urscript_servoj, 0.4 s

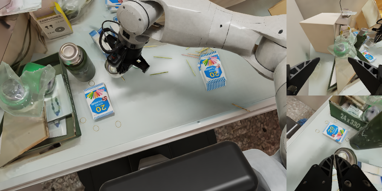R joints -39 -61 17 -86 -6 16 74, 342 4 94, -22 36 -91, 85 53 0, 5. L joints 130 -75 -151 -121 -7 30 -72, 250 416 229, 75 -29 -59, -37 -93 0, 82. Camera 110 13 890, 17 -6 -98, -32 -95 0
servoj([-0.6822, -1.0604, 0.3004, -1.5071, -0.1060, 0.2778, 1.2871]) # right
rq_move(240) # right
servoj([2.2656, -1.3030, -2.6355, -2.1117, -0.1286, 0.5155, -1.2600]) # left
rq_move(0) # left

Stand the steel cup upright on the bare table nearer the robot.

servoj([-0.7206, -0.9730, 0.2783, -1.5928, -0.1030, 0.2755, 1.2398]) # right
rq_move(255) # right
